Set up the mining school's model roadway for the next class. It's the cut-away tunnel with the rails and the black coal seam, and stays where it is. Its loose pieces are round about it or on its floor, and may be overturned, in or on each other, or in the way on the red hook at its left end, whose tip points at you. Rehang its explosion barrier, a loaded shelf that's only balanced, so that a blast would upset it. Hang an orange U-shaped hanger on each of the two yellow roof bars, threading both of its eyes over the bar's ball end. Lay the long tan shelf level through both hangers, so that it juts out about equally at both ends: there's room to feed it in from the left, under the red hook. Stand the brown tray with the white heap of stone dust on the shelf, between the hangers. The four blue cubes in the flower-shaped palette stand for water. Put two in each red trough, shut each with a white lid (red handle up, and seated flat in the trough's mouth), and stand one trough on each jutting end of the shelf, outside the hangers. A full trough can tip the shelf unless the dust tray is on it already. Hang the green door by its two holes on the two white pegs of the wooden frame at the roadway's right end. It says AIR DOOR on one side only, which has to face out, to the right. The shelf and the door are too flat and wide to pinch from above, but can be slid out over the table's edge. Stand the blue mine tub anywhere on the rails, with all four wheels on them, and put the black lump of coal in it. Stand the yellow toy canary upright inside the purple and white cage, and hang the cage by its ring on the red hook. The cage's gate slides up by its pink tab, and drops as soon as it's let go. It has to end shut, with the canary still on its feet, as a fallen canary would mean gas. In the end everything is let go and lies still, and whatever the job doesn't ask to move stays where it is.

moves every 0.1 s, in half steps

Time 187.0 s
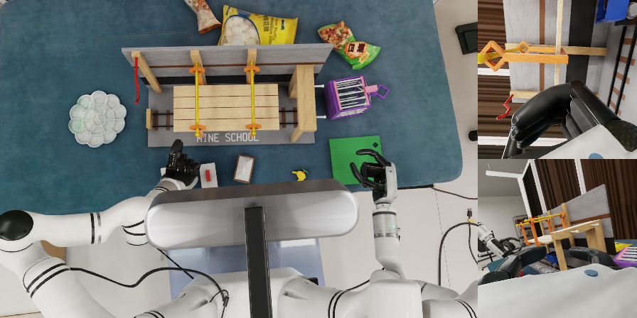C582 R573741285421477557552524582029e619690202 L459746296495501600505600499023e402666238

R447506505501480472505 L473502486489484471500
R437508504501474468507 L467502485485480465500
R432510502501470466506 L465504487484476460500
R430512498503470464507 L465502491486474459500
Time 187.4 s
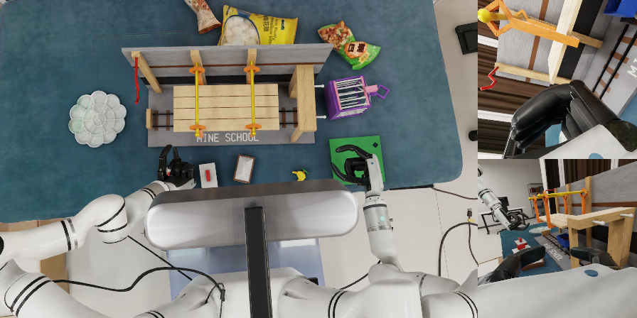C582 R559743286408501538538510592034e620689208 L453747292482516597534594491023e394661228

R432512496505470464506 L467500493486474461500
R436514492505468466507 L469500491486472461500
R437512490505468466506 L469500491488472461500
R439514488507468467507 L471502487487470463500
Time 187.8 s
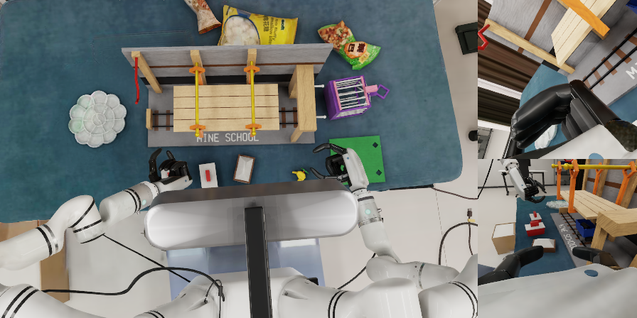C582 R546746284405526518518497598039e620688216 L447748290470533589561579491023e390655222

R439514486509466469506 L471500487487470463500
R443514487511466467508 L473498486487470463500e504466502
R443512487511466469507 L473494489487470463500
R447514487511466469507 L475492490489472463500
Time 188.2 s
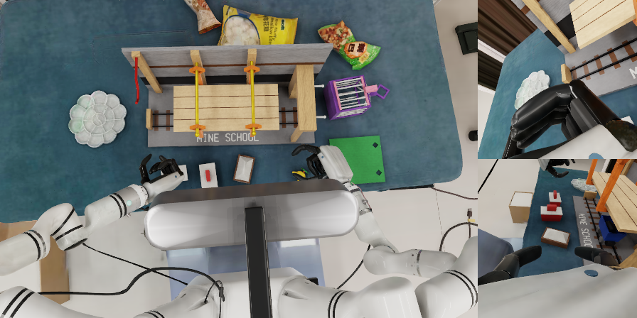C582 R534749282412548498491488599045e618686224 L442748286463552577582558500023e390650222

R449516485513466469506 L475490490491474463500
R451516485515466471507 L475492486489472463500
R451516485515464471506 L473494486489472463500
R455518488515464471507 L471494485489472463500
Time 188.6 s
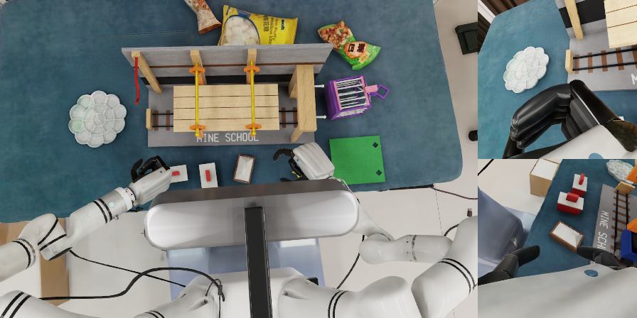C582 R524753279428567484464482591050e615684234 L437747283465569564593534514023e389650219

R457518488515466471506 L471494483491472463500
R461518490517464471507 L475492484491472463500e485518466
R461516492516464473506 L474494482489470463500
R464520497520464474507 L473492486491470463500
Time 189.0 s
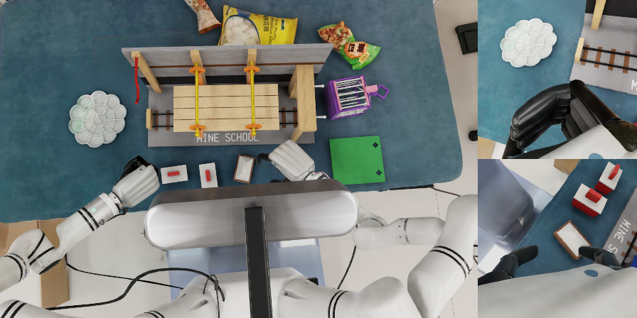C582 R517757278449583479438481576055e610681244 L431746279474582551594510533023e386653212

R464520497518464474506 L473494484492470461500
R466520495520464474507 L474496482490470461500
R466518497520464476506 L473496484490470461500
R468520499520464476507 L475496486493472465500
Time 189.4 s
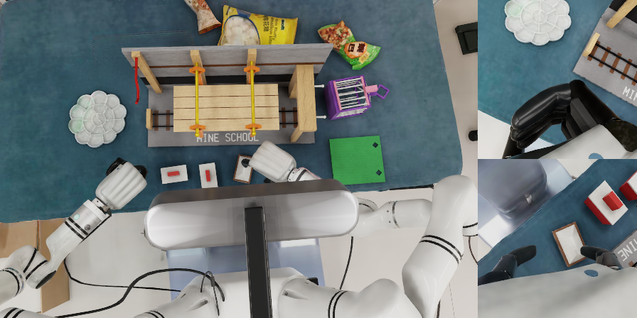C582 R510761278471594482418485555060e602678253 L426745276488591540584487552024e385657207

R468520501522464476506 L475498486493474469500
R469520509522464476507 L483498488494482477500
R468520515522466474506 L488498495497488486500
R474516520520470478506 L496500498499494494500
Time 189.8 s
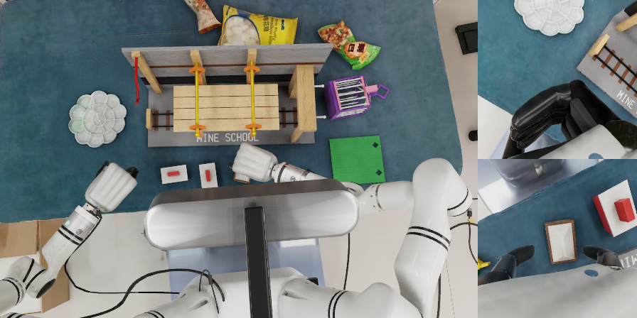C582 R504764281491599494405494531065e593674261 L423744274497593536575478562024e384659204

R481514514514474481505
R491520511511482487505
R494526503507490493500
R498520498
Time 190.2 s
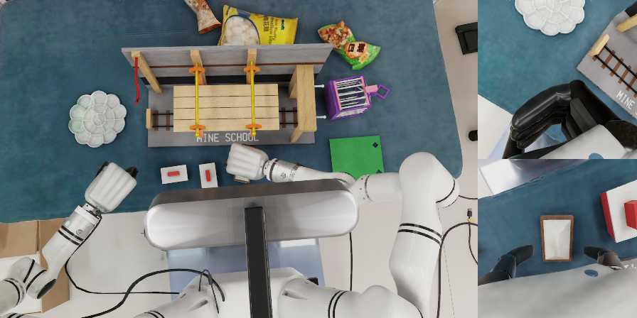C582 R502768283500600500402500521067e587674264 L423744274497593536575478563024e384659203

R496506498
hold
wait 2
R500522498
R500546498
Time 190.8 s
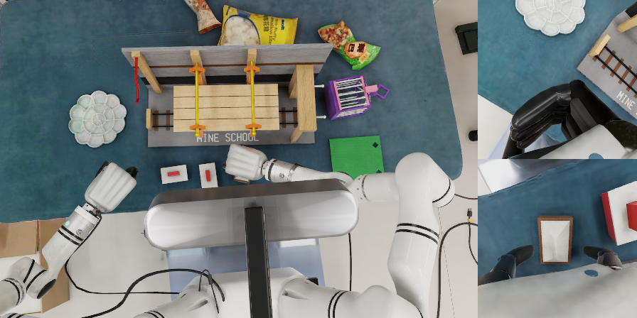C582 R502771283500600501402500520067e586676264 L423744274497593536575478563024e384659203

R502546496
R500534498
R500516500
R502504498
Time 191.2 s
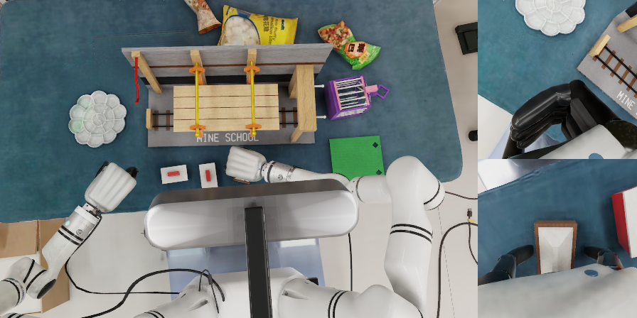C582 R502777283500600501402500520067e585681263 L423744274497593536575478563024e384659203

R502500500500502502460
R502500498500502500460
R500500498498500500460
R500502498498500500460
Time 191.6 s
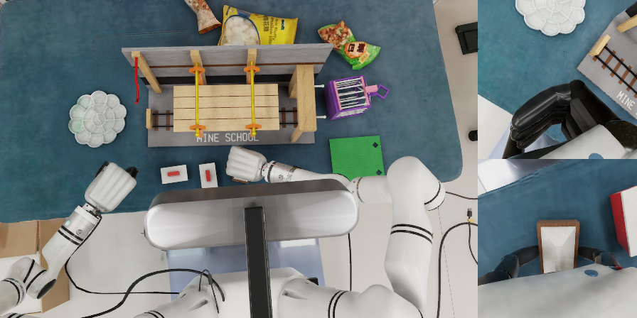C582 R502777283500600500402500520049e585681263 L423744274497593536575478563024e384659203

R502502500502500500460
R500484500
R500466500
R497444506
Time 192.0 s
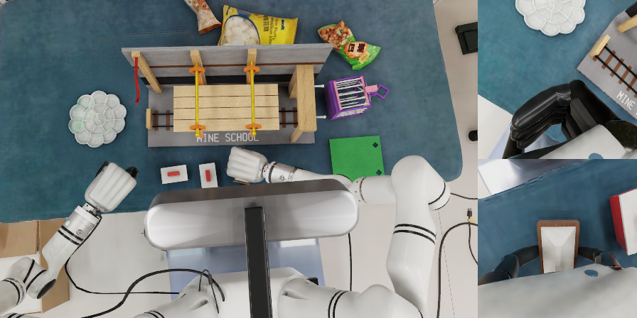C582 R502773282500600500402500520049e586678263 L423744274497593536575478563024e384659203

R497432506
R497456506
R497484506
R498496502
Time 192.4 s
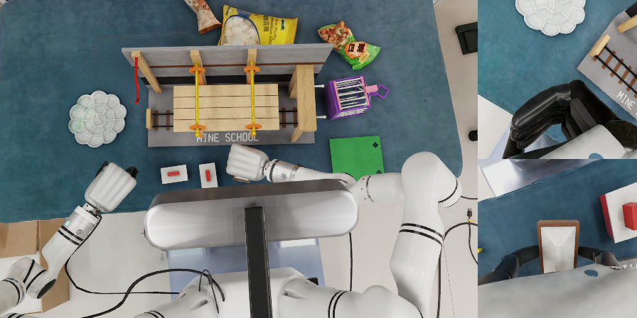C582 R502767282500600500402500521049e588672264 L423744274497593536575478563024e384659203

R496496502
R496496504
R496496504
R498496502
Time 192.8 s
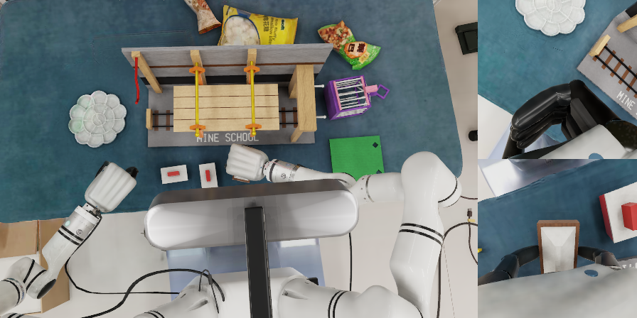C582 R502766282500600500402500521049e588672264 L423744274497593536575478563024e384659203

R498496502
hold
hold
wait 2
R496498498500504502490 L496500500500498496500
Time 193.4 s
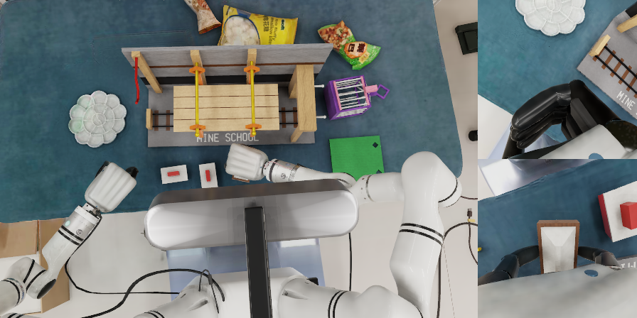C582 R502766283500600501402499521049e588673264 L423744274498593536574478563024e384659203

R494496495502510504490 L494500497499494492500
R487494493503520508490 L489500493495486484500
R485494491501528510490 L485502491494482475500
R481488492497534508490 L481502488495478471500
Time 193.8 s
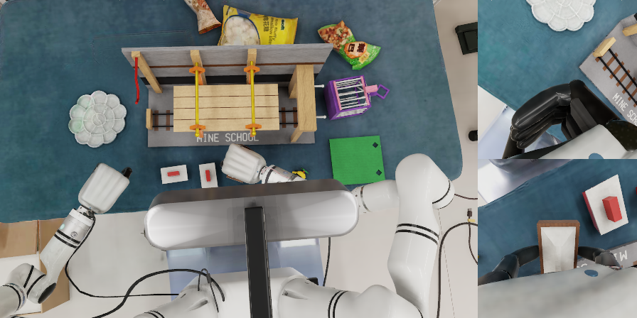C582 R499763282495600505406494534049e586677263 L420745272507594533564471571024e384662200

R478482500497536506490 L477502486495474467500
R472474503496536504490 L475502484495472465500
R471470507494534501490 L475502484495472465500
R471464509492532499490 L477500486493474465500
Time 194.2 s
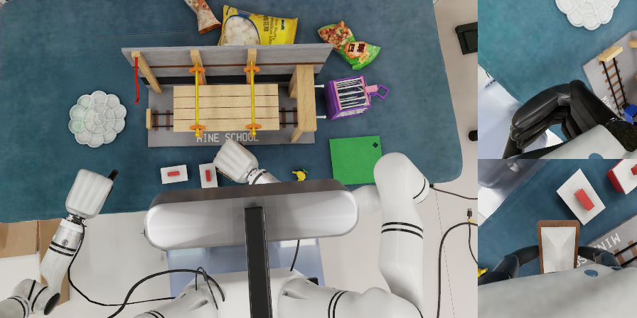C582 R494758284495600505418493557049e576680265 L415745269524592531540461583024e384666195

R475462510490532495490 L477500486493474467500
R480456504488530495490 L475500488495472467500
R486450499488530495490 L477500486495472465500
R494438499491532493490 L479500488497476470500
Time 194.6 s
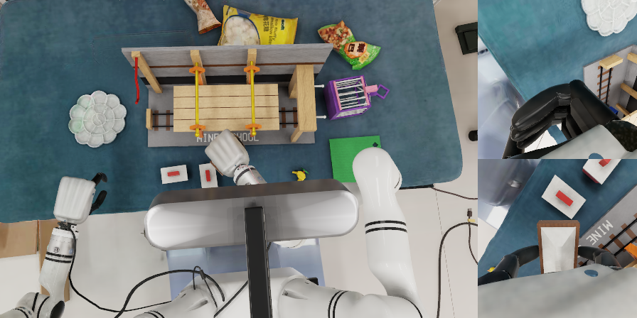C582 R490747286500600498433501574049e563677268 L411746266540586533513459590024e384669190

R500428498491534493490 L481500490496480474500
R505428507494536495490 L486500495498486482500
R511432515498534496490 L490498497499490488500
R507454529500530496490 L498496500501496494500
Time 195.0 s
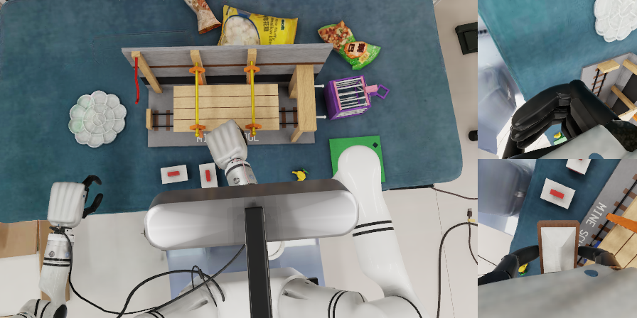C582 R492733289502600495453505588049e552671268 L408746264546581535500461592024e384670188

R501470538502528496490
R493490556504528496490
R483504571504526498490
R487510579504526500490
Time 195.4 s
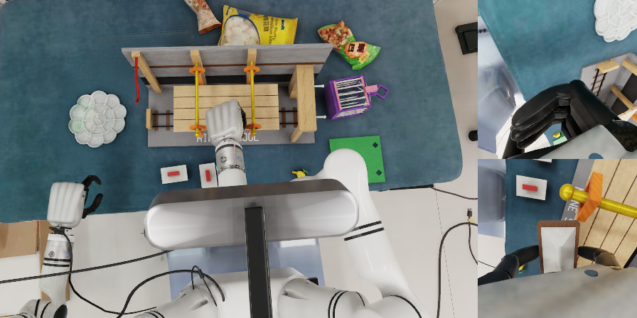C582 R491731302504600498473503596049e544669267 L408746264547581535500460592024e384670188

R487510581504526502490
R489512573504526502490
R490514565504524504490
R494522546502520504490
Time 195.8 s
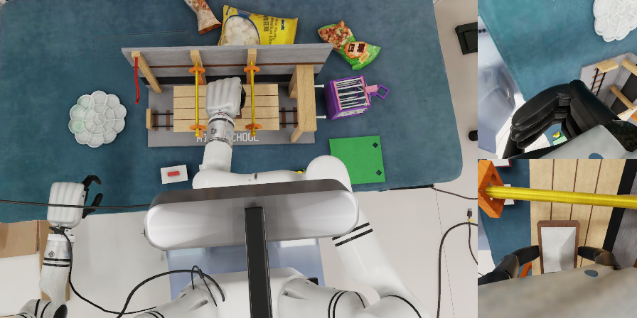C582 R490734317502600500491500600049e537671264 L408746264547581535500460592024e384670188

R499528530502516504490
R499530512502508502490
R498528504
R496522500
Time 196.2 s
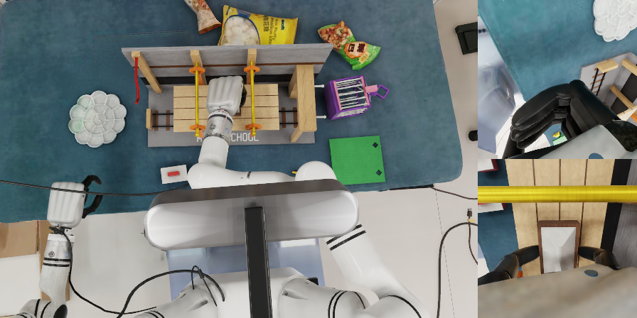C582 R489739319500600500497500600049e534674262 L408746264547581535500460592024e384670188

R498516502
R500508502
R502504502
hold
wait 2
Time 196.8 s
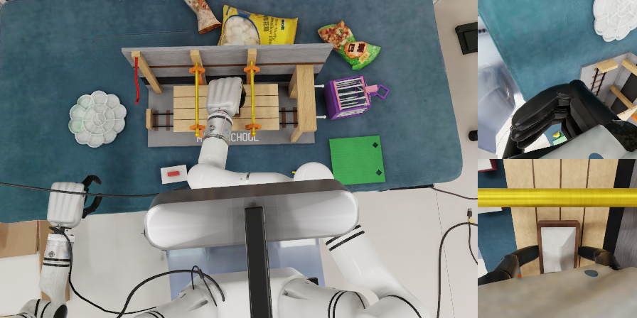C582 R489741319500600500497500600049e534675261 L408746264547581535500460592024e384670188

R502502502500500500530
R500502500500500500530
R500502500500500500524
R500502500500500500506
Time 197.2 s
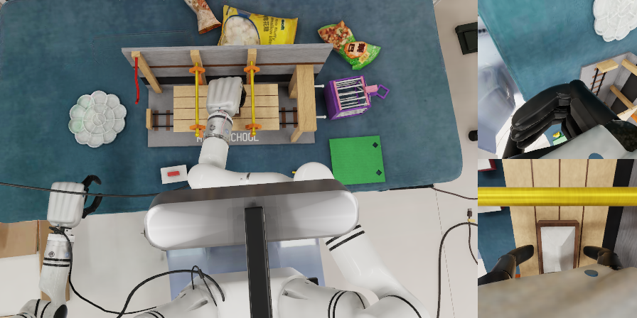C582 R489741319500600501497499600067e534675262 L408746264547581535500460592024e384670188

hold
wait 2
R500488498
R500478498
R500458500
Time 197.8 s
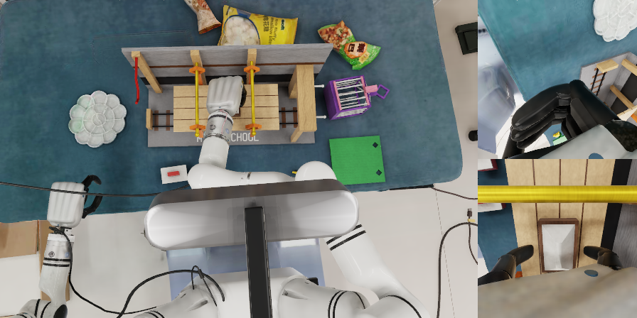C582 R490738319500600500497500600067e534674262 L408746264547581535500460592024e384670188

R498444500
R496450500
R498464500
R498482498
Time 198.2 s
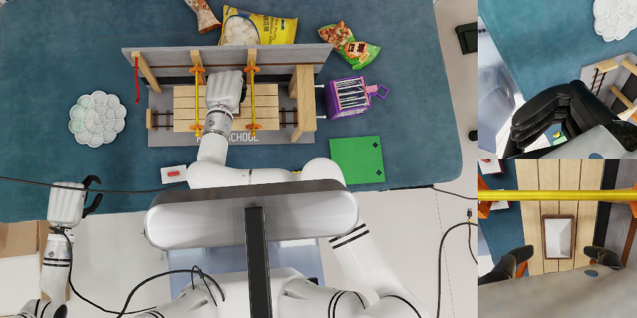C582 R490730319500600501497499600067e535670263 L408746264547581535500460592024e384670188

R498492498
R496498498
R496498498
R496498498
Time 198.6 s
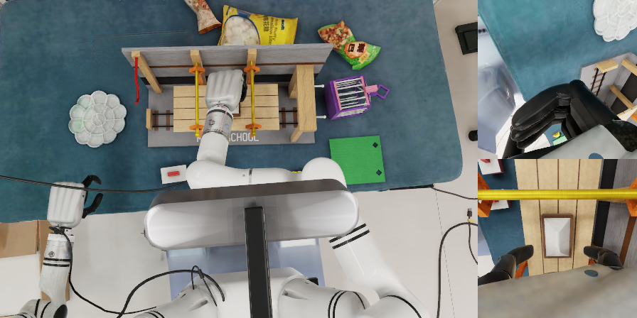C582 R490730319500600501497499600067e535669263 L408746264547581535500460592024e384670188

R496498498
hold
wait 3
R499498486498498504500
R496498474497496506500
